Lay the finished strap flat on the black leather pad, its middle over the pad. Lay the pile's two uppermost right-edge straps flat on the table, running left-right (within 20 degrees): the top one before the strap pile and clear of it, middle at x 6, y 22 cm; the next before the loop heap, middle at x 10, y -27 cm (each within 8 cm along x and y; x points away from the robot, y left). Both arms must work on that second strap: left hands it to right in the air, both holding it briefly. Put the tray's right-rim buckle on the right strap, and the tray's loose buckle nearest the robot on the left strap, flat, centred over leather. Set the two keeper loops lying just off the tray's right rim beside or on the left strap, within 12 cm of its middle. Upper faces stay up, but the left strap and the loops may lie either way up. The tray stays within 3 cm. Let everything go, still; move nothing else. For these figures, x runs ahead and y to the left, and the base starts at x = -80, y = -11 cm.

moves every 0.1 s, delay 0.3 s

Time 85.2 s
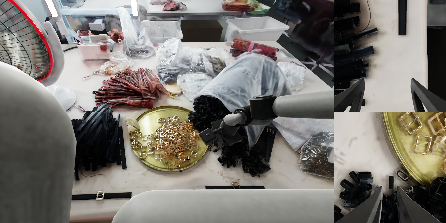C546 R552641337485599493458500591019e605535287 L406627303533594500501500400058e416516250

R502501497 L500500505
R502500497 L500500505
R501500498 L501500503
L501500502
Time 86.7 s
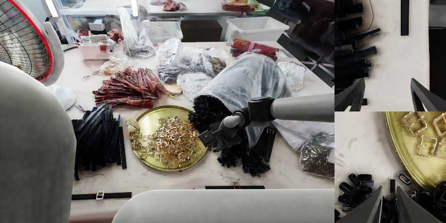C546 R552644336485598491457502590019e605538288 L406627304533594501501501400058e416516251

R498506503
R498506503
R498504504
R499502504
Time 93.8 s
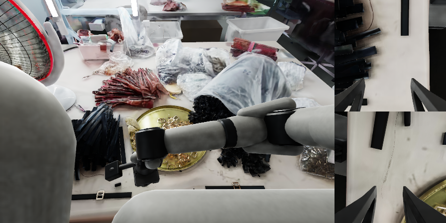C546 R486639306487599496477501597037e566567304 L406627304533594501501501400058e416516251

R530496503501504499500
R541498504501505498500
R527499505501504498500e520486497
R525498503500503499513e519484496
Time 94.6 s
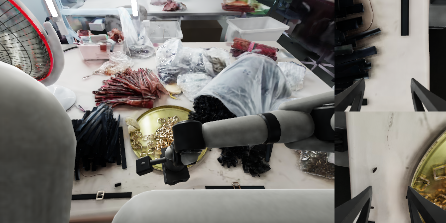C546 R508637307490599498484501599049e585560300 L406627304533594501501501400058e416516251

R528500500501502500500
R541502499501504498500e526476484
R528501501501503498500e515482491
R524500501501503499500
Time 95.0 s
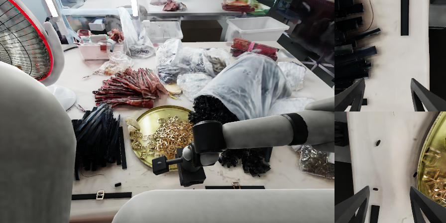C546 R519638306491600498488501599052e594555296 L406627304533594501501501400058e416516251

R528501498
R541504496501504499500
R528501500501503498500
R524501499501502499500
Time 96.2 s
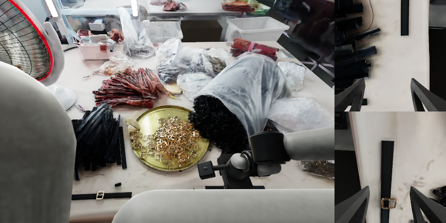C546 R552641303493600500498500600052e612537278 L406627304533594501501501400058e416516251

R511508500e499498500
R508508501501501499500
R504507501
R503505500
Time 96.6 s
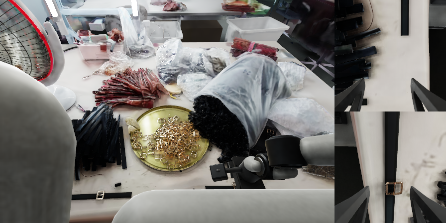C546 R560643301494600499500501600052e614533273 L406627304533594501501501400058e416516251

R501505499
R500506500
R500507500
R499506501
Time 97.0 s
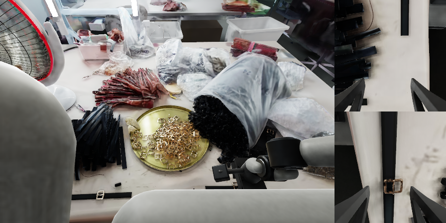C546 R562645302495600500501500600052e614533274 L406627304533594501501501400058e416516251

R499505501
R499504501
R500503501
R499501502
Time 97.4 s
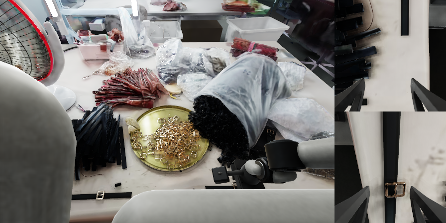C546 R562647301495600500501501600052e613535274 L406627304533594501501501400058e416516251

R499501502
R500500502
R500500502
R500500502
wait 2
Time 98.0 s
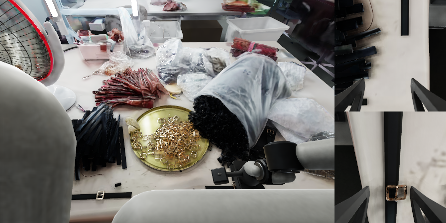C546 R562648301495600500501500600052e613536275 L406627304533594501501501400058e416516251

hold
R501500501500500500478
R501500501500500500478
R500500500500500500487
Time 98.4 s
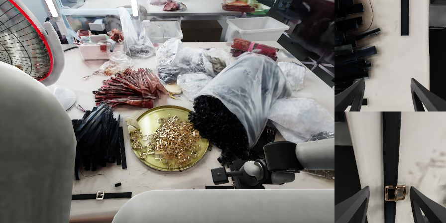C546 R562648301494600500501500600052e613536275 L406627304533594501501501400058e416516251

hold
hold
hold
hold
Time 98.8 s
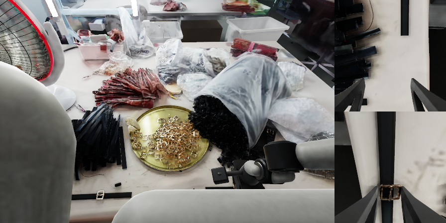C546 R562648302495600500501500600029e613536275 L406627304533594501501501400058e416516251

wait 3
R500499500500500500491
R500500500500500500491
R500500500500500500494
R500500500500500500494
R500499500500500500494
R500498499500500500504
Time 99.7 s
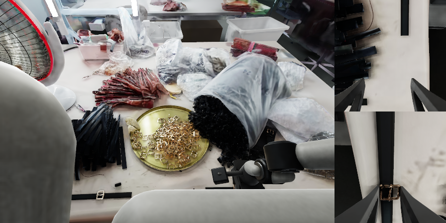C546 R562648302495600500501500600027e613536275 L406627304533594501501501400058e416516251

R500497499
R500497499
R501498497
R502499498
R502500498
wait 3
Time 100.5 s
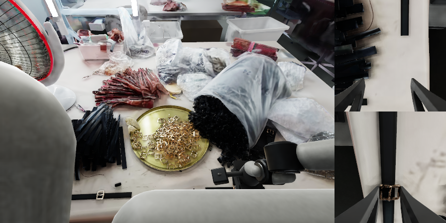C546 R562648301494600500501500600026e614536274 L406627304533594501501501400058e416516251

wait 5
R500501499
hold
R500501499500500500514
R500500500500500500512
R500500500500500500509
hold
hold
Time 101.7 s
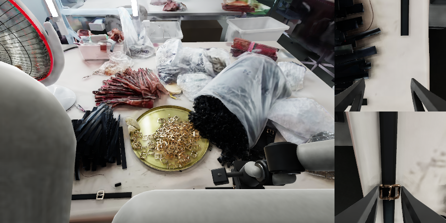C546 R562648301494600501501499600033e614536274 L406627304533594501501501400059e416516251

hold
R500490501
R500479501
R498480506500493500500
R498487513502487499500
R494494515502483499500
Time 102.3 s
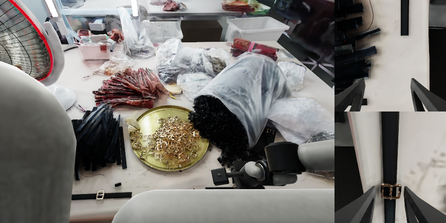C546 R561646300494600501500499600037e614534274 L406627304533594501501501400059e416516251

R492496517503482500500
R492497517503481500500
R493497515502481500500
R492497516502481500500
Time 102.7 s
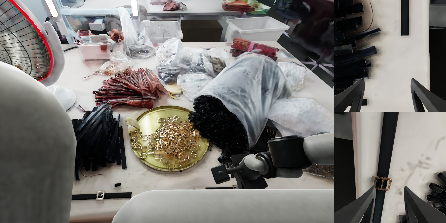C546 R560642304494600502483497598037e612529274 L406627304533594501501501400059e416516251

R493496517503481499500
R493497515503481499500
R492497515502481499500
R493497515502482499482
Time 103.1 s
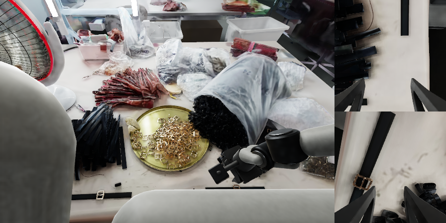C546 R557641311493600504457493590037e610527277 L406627304533594501501501400059e416516251

R493497516502482499482
R493497516502481499490
R493497517503481499500
R493497516503481500500
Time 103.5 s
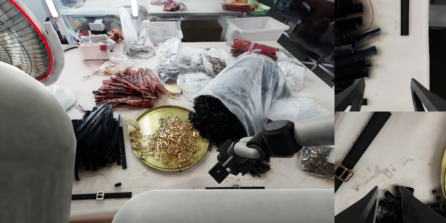C546 R553640316491599506435490576024e607525280 L406627304533594501501501400059e416516251

R492496517503481500500
R492495519504482500500
R490494520504482500500
R490496519503482500500
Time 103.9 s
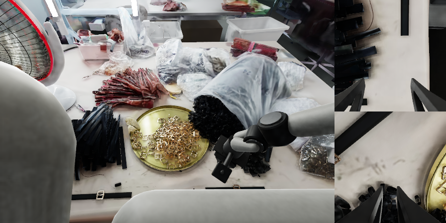C546 R551640321490599506417489555018e604524284 L406627304533594501501501400059e416516251

R490496519503482500500
R493497513502489500500
R497500511502495500500e499505503
R499503510e501507503
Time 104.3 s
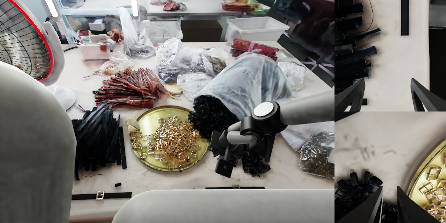C546 R548639327488599507406487532018e601524287 L406627304533594501501501400059e416516251

R501505509
R503506505499499500500
R500505505
R498503508500498500500
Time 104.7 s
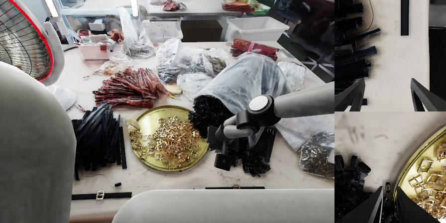C546 R546638333487599510404485524018e600525289 L406627304533594501501501400059e416516251

R497503508
R498502504
R498501501
hold
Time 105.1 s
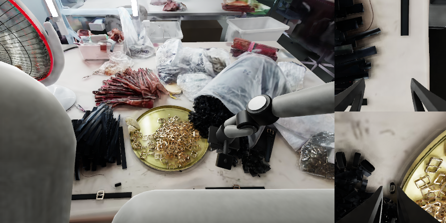C546 R548641334488599508404487523018e599527290 L406627304533594501501501400059e416516251

hold
hold
hold
R499499502
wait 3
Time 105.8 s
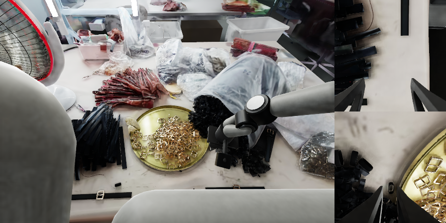C546 R547641335488599508404486523018e599528291 L406627304533594501501501400059e416516251

hold
R500506501
R500512502
R500510501
R499508502
R499507504501499501500
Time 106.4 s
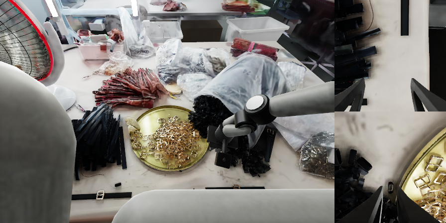C546 R547642336488599508404486522018e598529292 L406627304533594501501501400059e416516251

R500509503
R500506500
R500504503
R500503506
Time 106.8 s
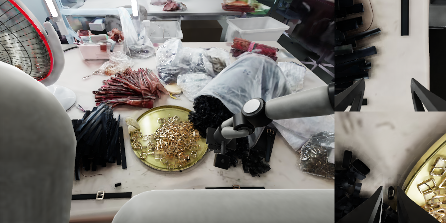C546 R547646337487599509403486522018e597532293 L406627304533594501501501400059e416516251

R500502505
R500501503
R500501504
R501500504500500500482
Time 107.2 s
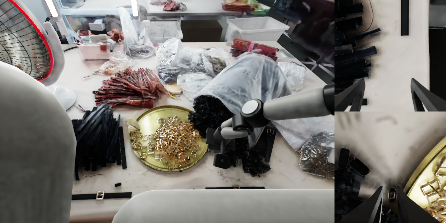C546 R548648338487599509403486522018e597533294 L406627304533594501501501400059e416516251

R500500501500500500482
R499500500500500500491
R499500500500500500492
R500500500500500500492
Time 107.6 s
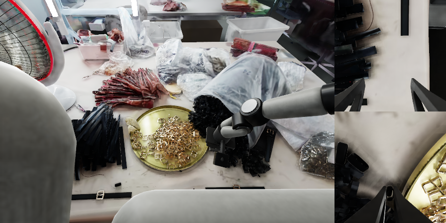C546 R548648339487599508403486522010e596534294 L406627304533594501501501400059e416516251

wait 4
R500487497
R501475495
R489469489500506498492
R480472485499511495492
R470484479498512495492
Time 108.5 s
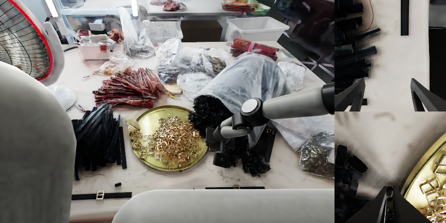C546 R547646338486599508403485521009e597533294 L406627304533594501501501400059e416516251

R470491482499511495492
R470495482499511495492
R468496481498511496492
R467497481498511497492
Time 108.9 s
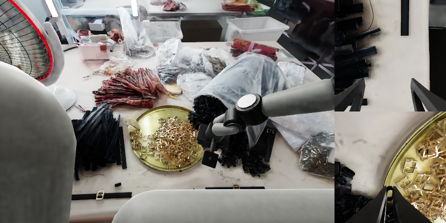C546 R538637333492599509407489535009e597527293 L406627304533594501501501400059e416516251

R467498480498510497492
R478499486498505498492
R477499487499505500492
R475501486499508499493
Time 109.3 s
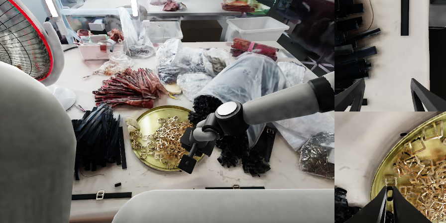C546 R526636327499600509414495550009e592530297 L406627304533594501501501400059e416516251

R465501481499509499493
R474499485499504500492
R477501486499504500492
R475503487499507500492
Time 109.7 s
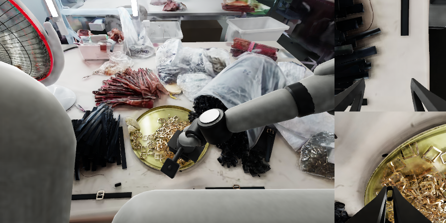C546 R516636323501600509419495559009e586535301 L406627304533594501501501400059e416516251

R464503483499507501492
R477501487499503500493
R479503489500503500492
R475505489501506501493e479521504
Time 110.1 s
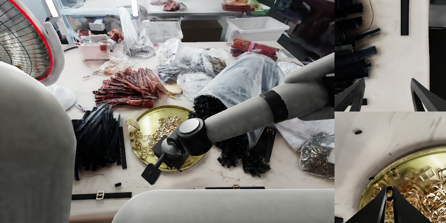C546 R504636318500600510424494565009e578541305 L406627304533594501501501400059e416516251

R465505484500506502493
R477502487499503501492
R478502491500503501493
R475505491501506501493
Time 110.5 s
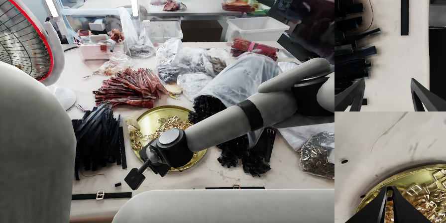C546 R494638315500599511429492570009e569548307 L406627304533594501501501400059e416516251

R465505485501506502493
R476502487
R477503490501502502493
R475507491502505501493
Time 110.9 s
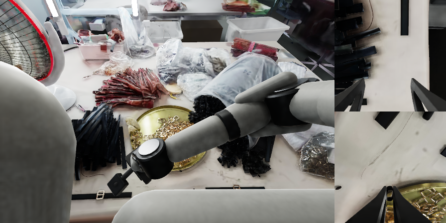C546 R484639311498599512434490574009e560555308 L406627304533594501501501400059e416516251

R473505488501504502493
R479508488
R490516495501502500493
R499518498
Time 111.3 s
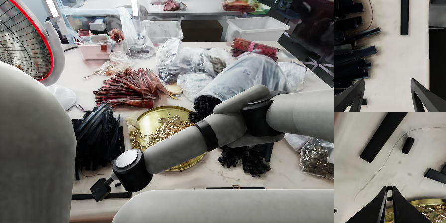C546 R473641308496599514438487578009e550561306 L406627304533594501501501400059e416516251

R500511497
R499506499
R501505499
R502504499
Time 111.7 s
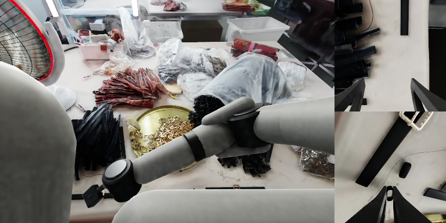C546 R469646306496599514440486579009e545566304 L406627304533594501501501400059e416516251

R501503499
R501503499500499500514
R501502499500499500511
R501501499500499500509
